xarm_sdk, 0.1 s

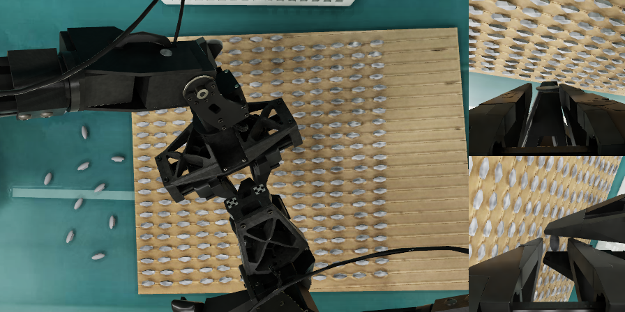R -23 10 92, 63 31 -71, 63 33 70, 14. L -9 15 90, -46 -23 -86, 43 -90 1, 17. Camera -5 10 686, 5 3 -100, 1 -100 -3
right.set_servo_cartesian([-23.0, 9.9, 91.8, 135.3, 0.4, 116.9])
right.set_gripper_position(213)
left.set_servo_cartesian([-8.6, 15.0, 89.9, 179.4, 31.2, 25.4])
left.set_gripper_position(257)

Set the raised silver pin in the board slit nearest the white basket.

right.set_servo_cartesian([-21.8, 7.9, 90.6, 135.4, 0.7, 117.1])
right.set_gripper_position(208)
left.set_servo_cartesian([-12.2, 12.0, 96.6, 178.9, 32.6, 25.2])
left.set_gripper_position(199)
